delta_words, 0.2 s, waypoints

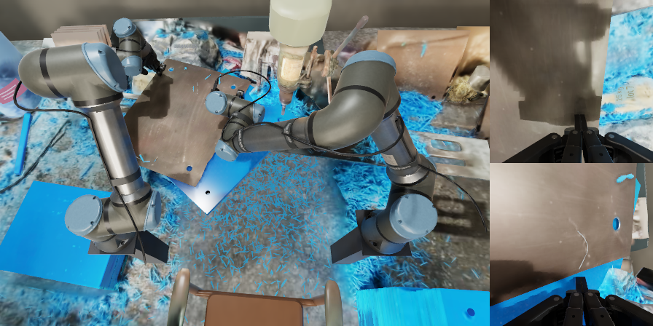R -35 968 765, 24 78 59, 29 -63 72, 1. L -423 970 966, 9 97 23, -93 0 37, 1. Camera 1005, -2 89 45, 100 2 0

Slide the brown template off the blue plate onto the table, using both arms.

R left 2 away 1 tipaway 0 close 1 L down 5 near 2 tipaway 0 close 1
